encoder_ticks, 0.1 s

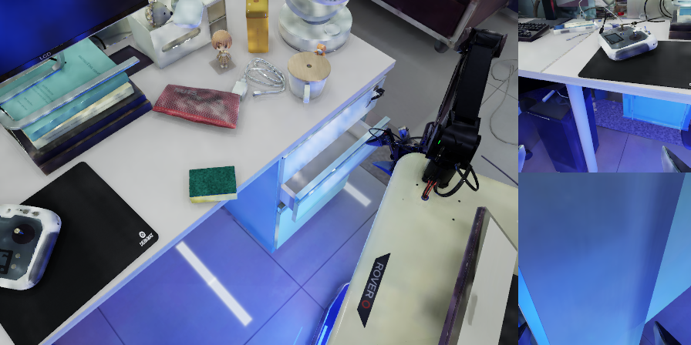R joints -87 172 42 53 -55 24, 140 -486 -242, 80 -5 -59, -57 20 -79, 72. L joints -4 0 1 -9 -7 4, 235 301 121, 98 5 -19, 4 -100 -8, 87. Camera 141 270 724, 24 -47 -85, -89 -46 0
1060,4004,2521,2654,1417,2318,72,2003,2045,2054,1944,1967,2094,87

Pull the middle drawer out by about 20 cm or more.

865,4004,2540,2403,1510,2030,70,2003,2045,2054,1944,1967,2094,87
